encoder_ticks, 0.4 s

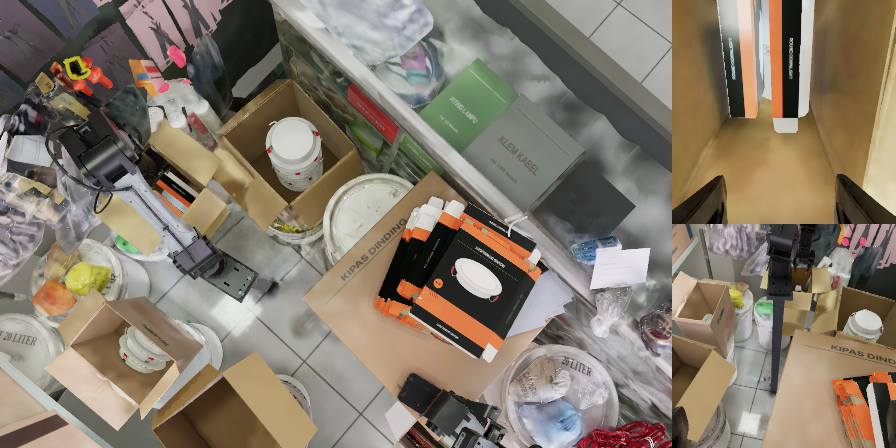R joints 81 17 73 -84 -7 -9, -9 -241 315, 2 89 -46, 100 2 7, 98. L joints 70 138 62 -15 0 -15, 113 619 -173, -1 -2 -100, 100 -9 -1, 54. Camera 53 2 1219, 15 9 -98, 52 -85 0
2968,2239,2881,1089,1967,1948,98,2846,3620,2755,1874,2046,1880,54

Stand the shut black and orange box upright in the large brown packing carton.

2968,2239,2881,1089,1967,1948,98,2846,3612,2753,1875,2046,1880,54
